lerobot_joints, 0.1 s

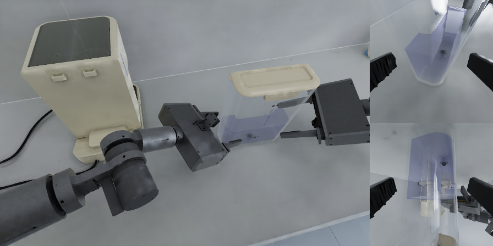R joints 144 -85 -10 -57 -8 110 59, 621 -336 82, 15 86 -49, -98 17 0, 96. L joints 40 105 -32 -34 -31 24 -2, 592 -168 81, 43 -76 -50, -87 -50 1, 96. Camera 298 -60 545, 56 0 -83, 0 -100 0
{"right_j1.pos": 144.4, "right_j2.pos": -85.1, "right_j3.pos": -10.1, "right_j4.pos": -57.2, "right_j5.pos": -8.0, "right_j6.pos": 110.0, "right_j7.pos": 59.5, "right_grip.pos": 100, "left_j1.pos": 39.9, "left_j2.pos": 104.7, "left_j3.pos": -32.4, "left_j4.pos": -34.3, "left_j5.pos": -30.6, "left_j6.pos": 24.5, "left_j7.pos": -1.5, "left_grip.pos": 100}

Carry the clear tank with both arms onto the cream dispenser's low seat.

{"right_j1.pos": 144.4, "right_j2.pos": -85.3, "right_j3.pos": -10.1, "right_j4.pos": -57.3, "right_j5.pos": -8.1, "right_j6.pos": 109.9, "right_j7.pos": 59.7, "right_grip.pos": 100, "left_j1.pos": 39.2, "left_j2.pos": 104.5, "left_j3.pos": -30.1, "left_j4.pos": -33.6, "left_j5.pos": -31.7, "left_j6.pos": 23.7, "left_j7.pos": -2.4, "left_grip.pos": 100}
